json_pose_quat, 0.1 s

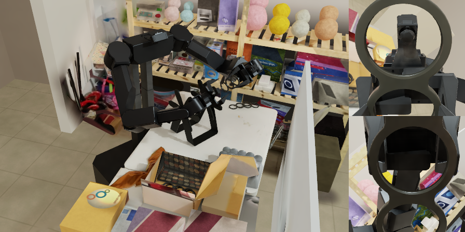R 594 91 429, 0 98 22, 70 16 -69, 83. L 632 108 466, 1 -98 -21, -70 -15 70, 50. Base. Camera 1571 -960 1233, -65 51 -56, 61 79 0
{"right": {"position": [0.594, 0.091, 0.429], "rotation": [0.723, -0.577, -0.238, -0.297], "gripper": 0.083}, "left": {"position": [0.632, 0.108, 0.466], "rotation": [0.581, 0.720, -0.292, 0.243], "gripper": 0.050}, "base": [0.000, 0.000, 0.000]}

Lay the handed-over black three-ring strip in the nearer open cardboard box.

{"right": {"rotation": [0.722, -0.577, -0.238, -0.297], "gripper": 0.084}, "left": {"position": [0.634, 0.104, 0.460], "rotation": [0.580, 0.724, -0.289, 0.238], "gripper": 0.039}}
